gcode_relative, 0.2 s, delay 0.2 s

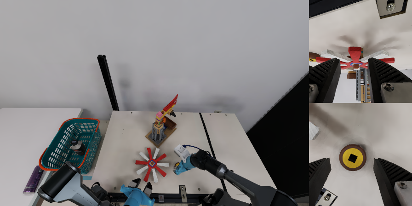R 178 -144 58, 21 17 -96, 60 -80 0, 67. L 78 71 80, 65 -24 -72, 35 94 0, 39. Camera -87 36 853, 70 -2 -71, 1 -100 3

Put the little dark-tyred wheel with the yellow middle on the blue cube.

T1 G91 G1 X1.5 Y1.1 Z-9.5 A0.0 B0.0 C-0.2 S68.2
T2 G91 G1 X0.0 Y0.0 Z0.0 A0.0 B0.0 C0.0 S39.1
